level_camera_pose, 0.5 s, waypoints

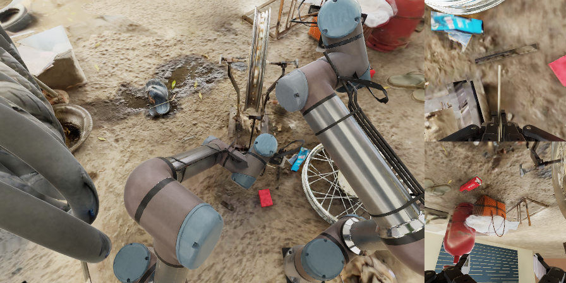R 363 431 714, 38 46 80, -91 5 41, 87. L 206 997 521, 10 95 30, -37 31 -87, 5. Camera 1092, 0 85 53, 100 0 0
R591608428538546580409505541087 L551749380510595530463531413005

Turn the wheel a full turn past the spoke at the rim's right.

L542766373500600500463500407000
